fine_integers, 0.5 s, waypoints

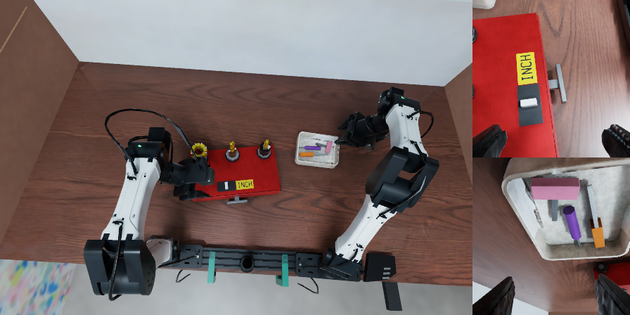R 434 -296 112, 14 47 -87, -96 27 -1, 54. L 199 141 190, 0 -72 -70, -100 -2 3, 58. Camera -15 52 931, 38 1 -92, 7 -100 1
43369,-29639,11177,-16298,21506,4143,5356,19933,14080,18978,17766,-17151,7229,5833

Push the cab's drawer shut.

43396,-29564,11267,-16292,21521,4117,5273,19976,13505,19689,17020,-17253,7862,5866
